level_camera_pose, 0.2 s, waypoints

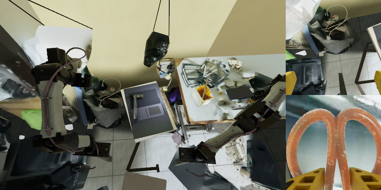R 667 768 361, 12 99 0, 16 -2 -99, 28. L -309 620 421, 2 88 47, 100 1 -6, 94. Camera 804, 2 88 48, 100 -2 0
R667692340512599500516498401028 L423655355502588547600501494094

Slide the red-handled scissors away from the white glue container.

R667691341514599502516500401000
